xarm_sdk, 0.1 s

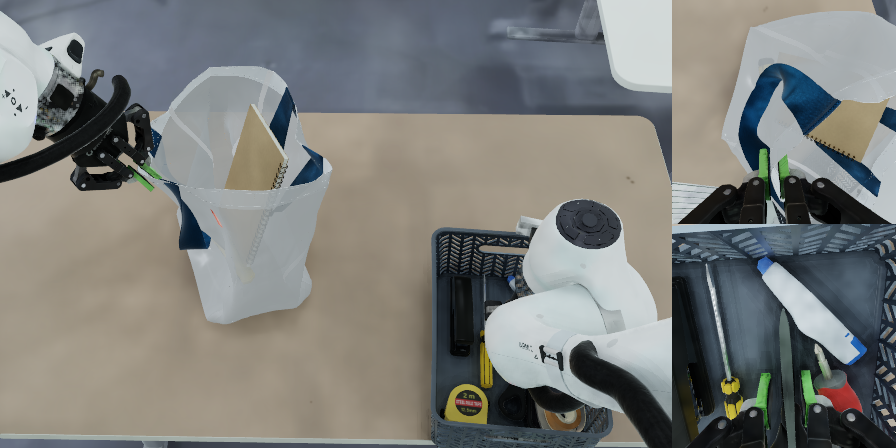R 404 -296 27, 14 -1 -99, -8 -100 0, 23. L 535 230 228, 9 -43 -90, 66 -65 38, 7. Camera -97 -26 1045, 56 0 -83, 0 -100 0
right.set_servo_cartesian([404.1, -295.9, 26.8, -179.8, -7.9, -4.3])
right.set_gripper_position(248)
left.set_servo_cartesian([535.4, 230.4, 227.9, 157.0, 12.8, 39.9])
left.set_gripper_position(76)

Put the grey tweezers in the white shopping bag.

right.set_servo_cartesian([404.6, -295.4, 26.7, -179.9, -7.9, -4.2])
right.set_gripper_position(251)
left.set_servo_cartesian([535.2, 230.4, 227.6, 157.0, 12.8, 39.9])
left.set_gripper_position(0)
